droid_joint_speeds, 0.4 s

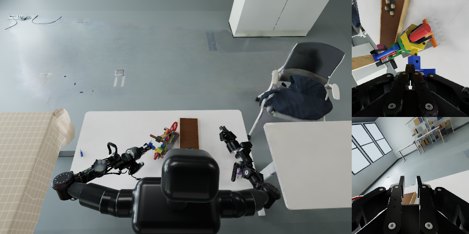R joints 17 -34 45 61 -86 -23 31, 496 -297 170, 93 37 0, 32 -80 -50, 24. L joints -30 57 -33 -117 -144 -2 -25, 360 161 147, 56 -51 -65, -29 61 -73, 4. Camera -134 13 1267, 54 -1 -84, 1 -100 2

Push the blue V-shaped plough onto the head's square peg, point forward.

[0.00, 0.00, 0.00, 0.00, 0.00, 0.00, 0.00, 0.74, 0.13, -0.03, -0.16, -0.03, 0.05, 0.04, -0.07, 1.00]
